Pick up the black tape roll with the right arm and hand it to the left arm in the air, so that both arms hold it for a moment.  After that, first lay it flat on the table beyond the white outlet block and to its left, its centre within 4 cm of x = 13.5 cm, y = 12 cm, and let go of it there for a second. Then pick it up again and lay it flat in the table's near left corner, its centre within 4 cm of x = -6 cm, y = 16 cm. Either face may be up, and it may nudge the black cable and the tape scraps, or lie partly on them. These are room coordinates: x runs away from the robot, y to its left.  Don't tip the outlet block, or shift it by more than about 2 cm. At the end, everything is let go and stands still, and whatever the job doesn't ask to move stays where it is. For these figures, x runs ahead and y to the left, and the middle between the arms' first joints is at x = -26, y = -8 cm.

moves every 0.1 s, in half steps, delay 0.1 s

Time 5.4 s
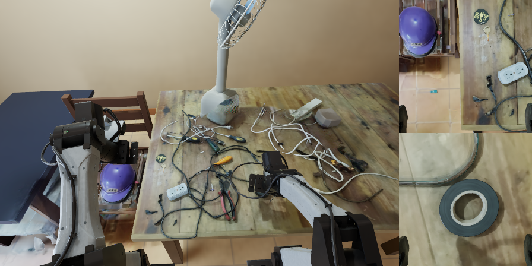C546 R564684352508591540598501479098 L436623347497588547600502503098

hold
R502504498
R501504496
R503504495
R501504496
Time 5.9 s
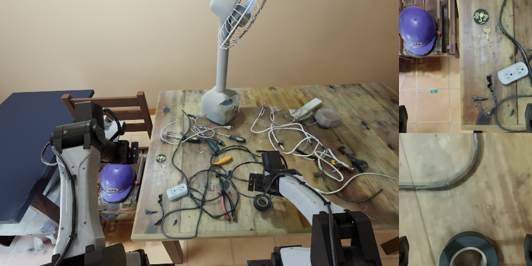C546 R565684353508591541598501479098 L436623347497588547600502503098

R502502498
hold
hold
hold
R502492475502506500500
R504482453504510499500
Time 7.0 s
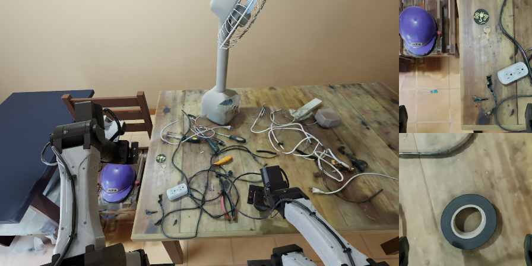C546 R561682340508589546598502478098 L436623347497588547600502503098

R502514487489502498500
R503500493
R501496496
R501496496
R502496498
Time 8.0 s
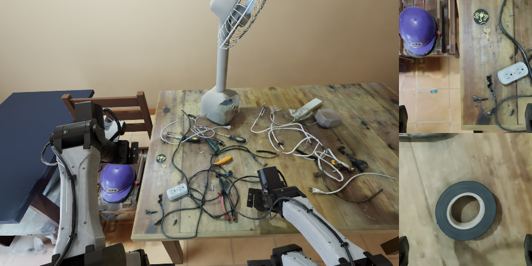C546 R561684337509591540597500477098 L436623347497588547600502503098

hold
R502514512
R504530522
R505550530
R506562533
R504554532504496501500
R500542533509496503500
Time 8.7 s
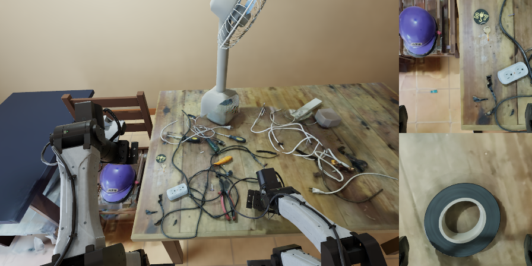C546 R563693339511593536597498476098 L436623347497588547600502503098

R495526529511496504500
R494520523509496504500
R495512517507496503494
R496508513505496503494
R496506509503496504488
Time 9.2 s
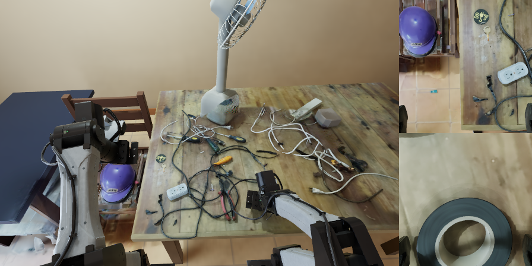C546 R563697342511591540597499477094 L436623347497588547600502503098

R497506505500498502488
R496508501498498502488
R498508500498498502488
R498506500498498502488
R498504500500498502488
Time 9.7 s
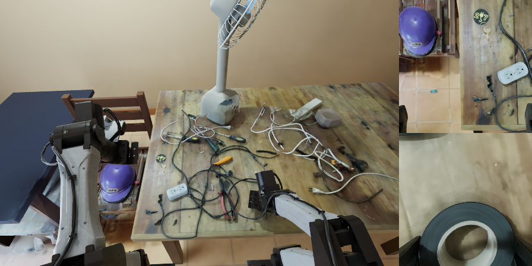C546 R563697343510591540597499477073 L436623347497588547600502503098

R498502500500498502488
R498502500500498500494
R500502500500500500494
R500502500500500500494
R500502498500500500504
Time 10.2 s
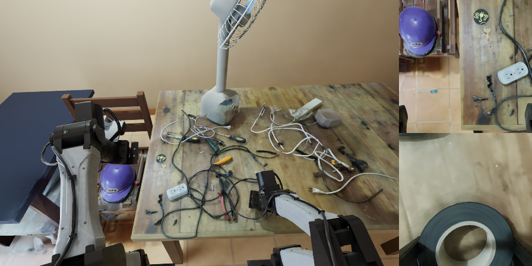C546 R563698343510591541598500478071 L436623347497588547600502503098

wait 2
R497492505505502503500 L518504511502496487500
R496480511511502504500 L536508522501494473500
R482442534535510522500 L564526537497484448500
R470404556558518540500 L588540549491476428500
R467374567576530561500 L601552555482468414500
R469364567582534572500 L606552556477464409500
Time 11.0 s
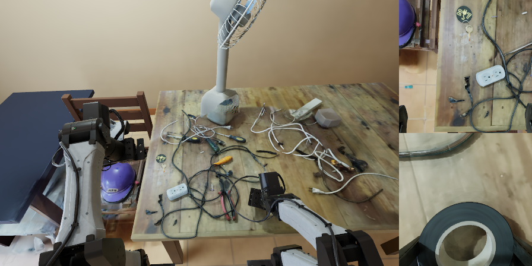C546 R560691346502584554596514475071 L443629351513589543597480512098

R468370557574530580500 L605548554469460408500
R463372553566522584500 L609544551463460407500
R455370555556512585500 L613540549453460409500
R449368554550504584500 L614538544447462410500
R438370550541494582500 L615532542438464414500
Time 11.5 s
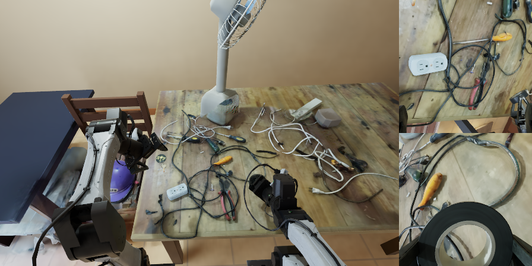C546 R555673354482554582572564473071 L461641360549582529569443544098

R429374547535488581500 L616530536432466415500
R420384541525478579500 L619524529426470418500
R411384538520472578500 L622520523421474421500
R402386532514466575500 L623512516415480426500
R391384528511460573500 L624508512412484429500
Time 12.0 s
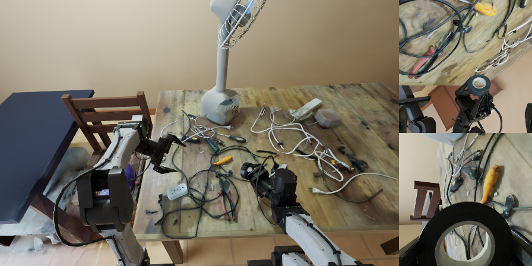C546 R543663361457535583536591481071 L482651366579561509531448580098

R392404520504458564500 L614506502418490442500
R395426513498458555500 L605504495426496452500
R406444507497464539500 L586498491449504467500
R415454503501470526500 L571498489465508478500
R435450502507478515500 L550488493483508485500
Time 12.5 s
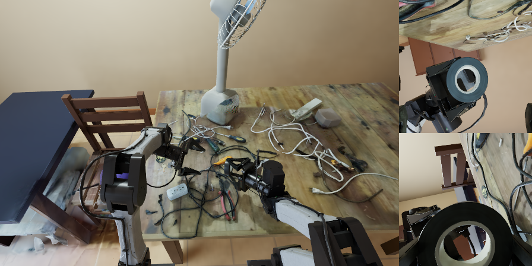C546 R525660363430525567510596474071 L502658365592539490519480596098

R452448505512484510500 L536478497492506487500
R471446509516492507500 L522478500494504489500
R482450511516494507500 L514484501494502489500
R486454511513496506500 L510488500492500491500
R488454510513496506500 L510490498492500491500
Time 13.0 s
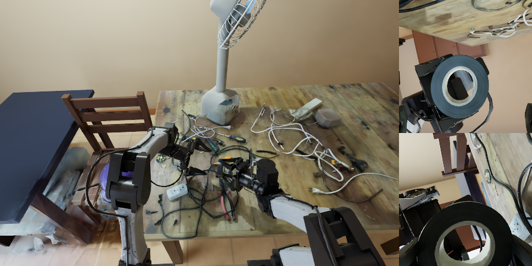C546 R519659361425523562508596473071 L507657365592536486522482596098

R490454512513498506500 L510490498492500491500
R490454512513498506500 L510490498492502491500
R490460510513498504500 L508492499493502493500
R493472505511498502500 L506494499495502495500
R496486501 L502494498
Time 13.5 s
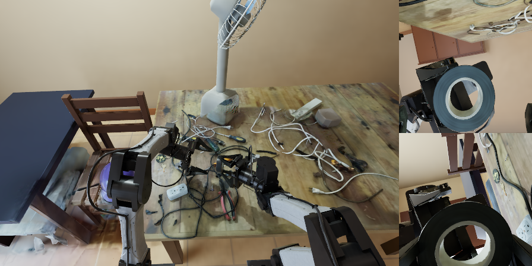C546 R518655363424519562506597477071 L508656365593533485522484596098

R500494500 L500494498
hold
hold
hold
hold
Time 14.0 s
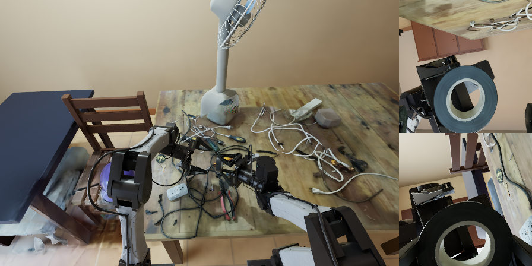C546 R517654363423518562506598479071 L508655365593532484522485596098

hold
hold
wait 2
R484500503
R467504508
R450506513
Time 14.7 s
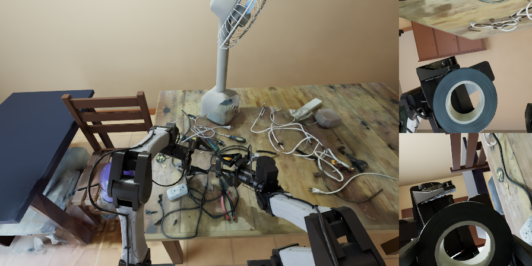C546 R516654363423517561506598480071 L508655365593532484522484596098

R447512524
R462516525496508499500
R478514524496510501500
R496510521496510501500 L500502500500498502494
R501510518496510501500 L500502500500498502494
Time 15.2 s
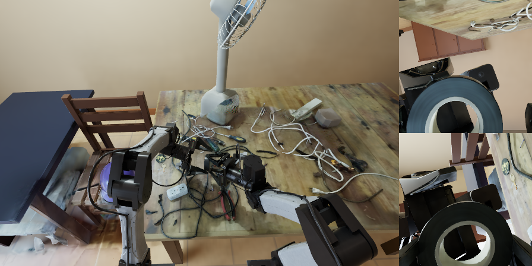C546 R506654364421517559507598481071 L508655365593532484522484596097

R503512514496508499500 L500502500500498502488
R502512512496506499500 L500502498498500502488
R502514510494506499500 L499502496498500502488
R502514510494504499500 L499502494498500502488
R501514508494504499500 L499502494498500502488
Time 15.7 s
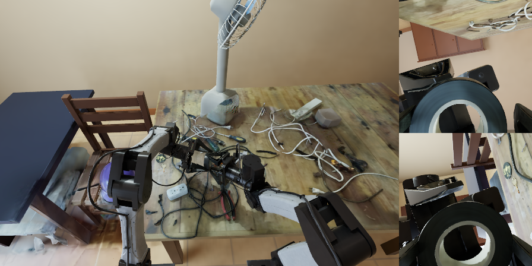C546 R506653365422517561506598481071 L508655365594532484522484596077

R501512504 L499502496498500502488
R502508500 L499498496500500500488
R500504500 L500496498500500500488
R500504500 L500496498500500500494
R500504498 L500496498500500500494
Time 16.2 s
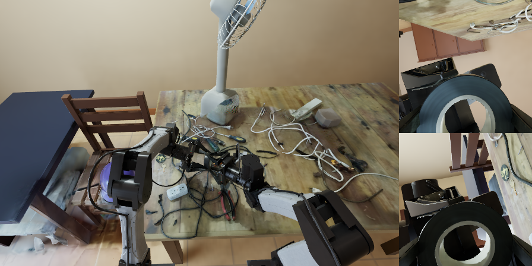C546 R506654366423518562506598480071 L508656365593532484522485596067

R500504500 L500496498500500500494
R500504500 L500496498500500500504
R500504498 L500496498
R500504498 L500496498
L500496498
L500496498
L500496498
L500496498
L500496498
L502496500
L502496500
L502496500
hold
R502502500500500500527
R502504500500500500527 L502496500
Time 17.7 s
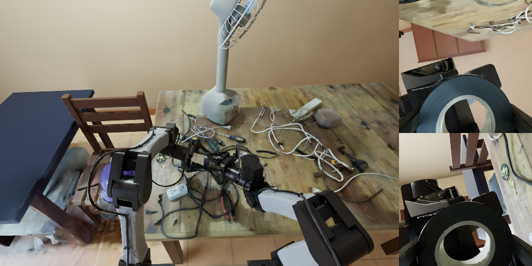C546 R506655366423518562506598479076 L508656365593533484521485597067

R502502500500500500517
hold
L500504502
hold
R509500496 L489510506500498502500
R519500494 L477516510501494506500
R540498487 L439536523515486528500
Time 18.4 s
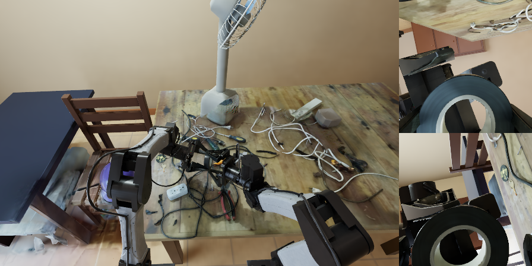C546 R506655366424518562506598479097 L508655365593533484522485596067

R562492481 L405554536527480550500
R575484474 L369546548545474571500
R574482470504494499500 L351530553558472583500
R565490466502490500500 L346526548560474593500
R555496466500488498500 L343528545556474597500
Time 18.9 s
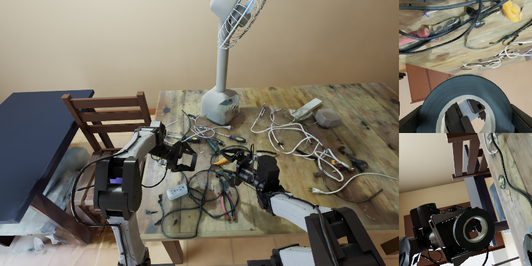C546 R521653365426517565504598479097 L490661368579561504515474595067

R537500467500488498500 L341542543547474599500
R521500472500488498500 L337550544537474601500
R506504475500490500500 L341562543527476603500
R501504482500492500500 L347566540521480604500
R497502486500494500500 L362576535513486605500
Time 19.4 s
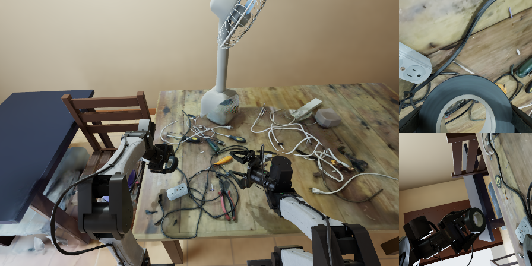C546 R528652362425518563505598478097 L466668371534590527521465591067

R500496490 L378578532507492606500
R501496492 L410584531501502604500
R501494492 L430598527494508601500
R501494494 L458600516488514581500
R501498496 L477590506487516561500
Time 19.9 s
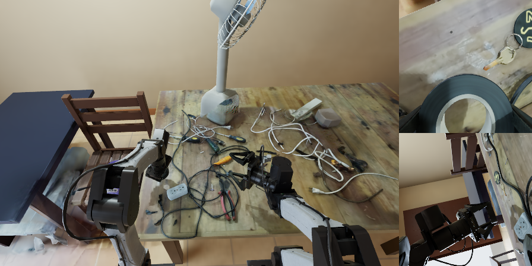C546 R527652361423518562505598479097 L453685371483596524539484591067

L479564510489510543500
R500504498 L476548514493506530500
L473534517496502523500
L473526519498502521500
L475516519501502518500
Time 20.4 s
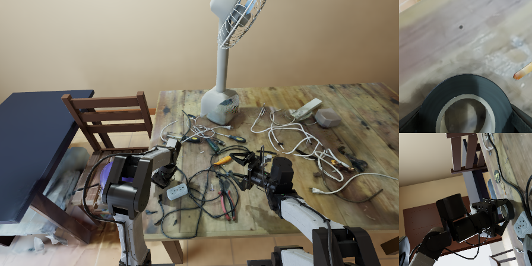C546 R528652360423518561506598479097 L454697369469594517546499589067

L477510520503502516500
L479506520503500516500
L479506518503500516500
L479506518501500516500
L479506518503500514500
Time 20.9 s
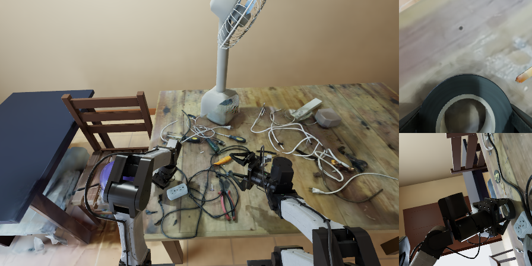C546 R528652360423518561506598479097 L453697370468593517546500589067

L482506515502500512500
L485504509502500510500
L491504504499502506500
L494504501
L498504498
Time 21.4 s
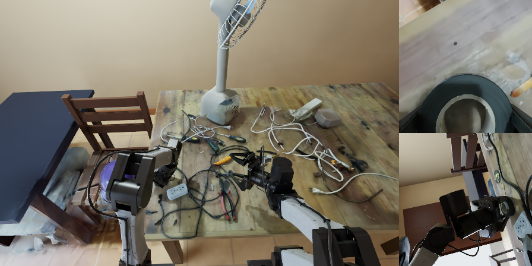C546 R528652360423518561506598479097 L451698372463591518547501589067

hold
L502504498
L501504496
L501502496
L501502496
L501504496
L502502498
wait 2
L502502498500500498532
L502502500500500498532
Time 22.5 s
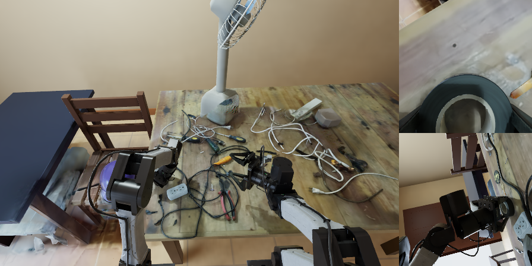C546 R528652360423518562506598479097 L451698372462591518547502588072

L502500500500500498519
hold
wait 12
L500498500502500500494
L500498500502500500494
L500498498500500500488
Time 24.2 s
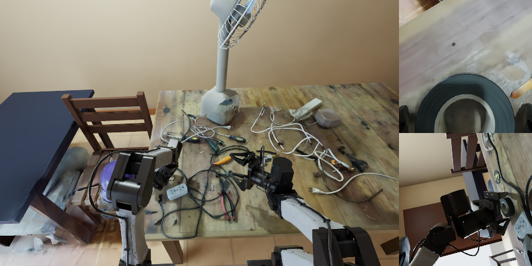C546 R528652360423518562506598479097 L451698373463591518547501588093

L497498496500498502488
L495498495498498502488
L493498495499498504488
L493498495499498504488
L493498495499498504488
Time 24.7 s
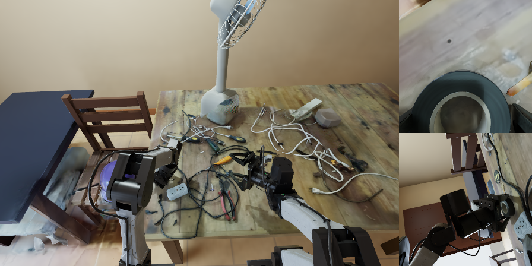C546 R528652360423518562506598479097 L452699373464592519547500588072

L493498497501498504488
L495498497501500504488
L495498497501500504494
L495498497501500504494
L496486499502504502494
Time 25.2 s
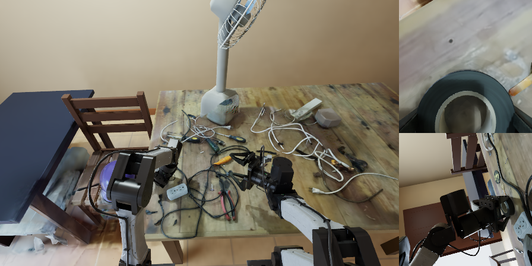C546 R528652360423518562506598479097 L452698373464592518547501588066

L498476502504510501504
L497450486508522499500
L498424476516530497500
L492416447519536494500
L487422429519536494500
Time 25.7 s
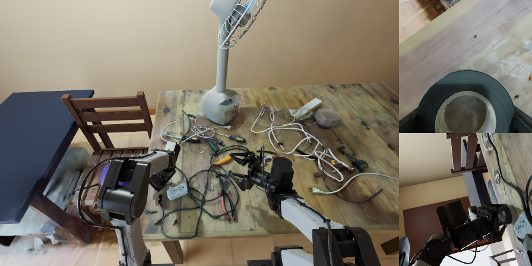C546 R528652360423518562506598479097 L450693365464591521555502584066

L484454411515538495500
L482478404513538496500
L485498405515538495500
L487508409518538497500
L490518425524532498500
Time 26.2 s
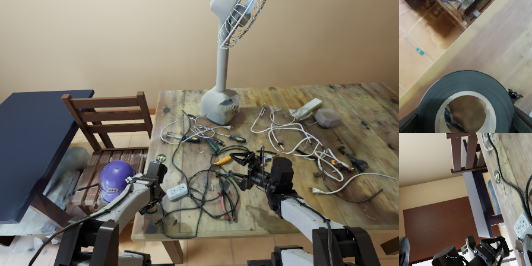C546 R528652360423518562506598479097 L444687338469590532570499571066

L493524438526526497500
L495528462520516496500
L501526482515510495500
L505520503501506496500
L508520511491506496500
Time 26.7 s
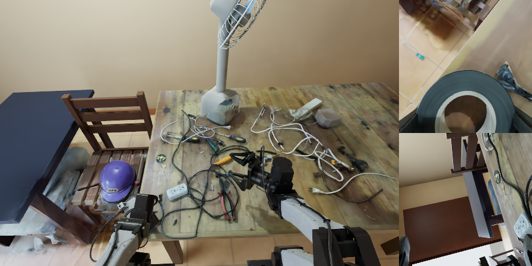C546 R528652360423518562506598479097 L440695321471587540576496564066

L510512521489504496500
L511504528491504494500
L512496532499504494500
L511496528503504493500
L512498522505504493500
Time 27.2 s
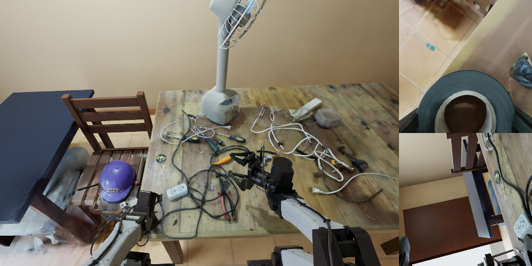C546 R528652360423518562506598479097 L439698320470591530577504564066

L511500518505504493500
L511500518505504493500
L511500518505504493500
L511498516505502493500
L509498515505502493500
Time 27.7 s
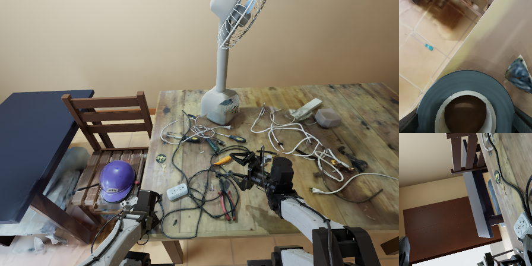C546 R528652360423518562506598479097 L440698321471591530577503563066

L506498509
L505498507
L505498503
L502498502
hold
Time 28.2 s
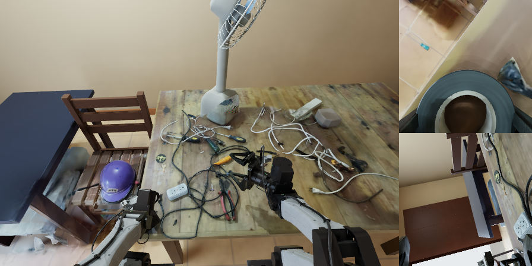C546 R528652360423518562506598479097 L440699322474591531577501563066

hold
L500498502500500500532
L500498502500500500532
L500500500500500502520
hold
hold
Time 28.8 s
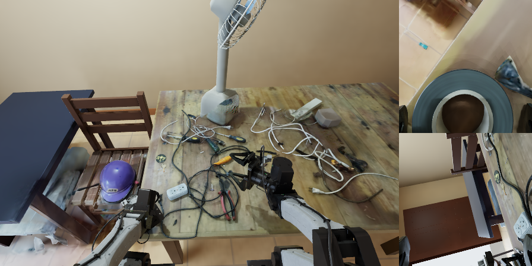C546 R528652360423518562506598479097 L441699323475592531578500563097

L496498499
L496482499
L496468499
L501434496
L505406493
L506412487
L503434473494496503500
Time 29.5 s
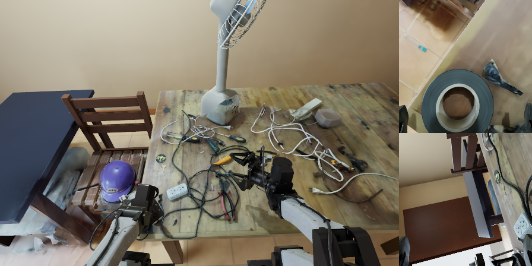C546 R528652360423518562506598479097 L442688324475591535579498562097

L498472468489496504500
L495490474491496504500
L496494487496496503500
L495494495
L496492501
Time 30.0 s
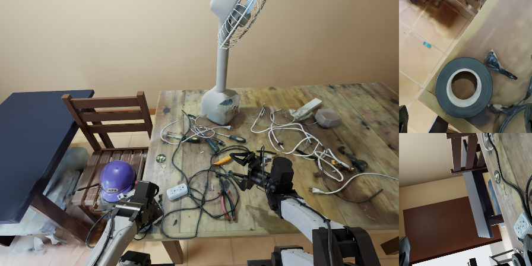C546 R528652360423518562506598479097 L443683320475592530578501562097

L496490503
L496492503
L499492504
L501496504
hold
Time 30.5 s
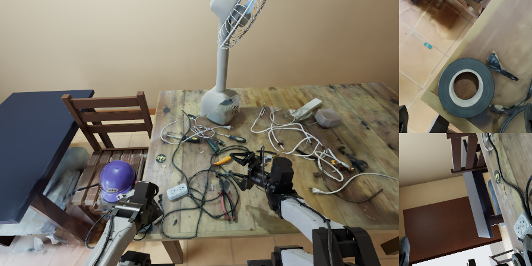C546 R528652360423518562506598479097 L442682320474591531578501563097

hold
hold
hold
hold
hold
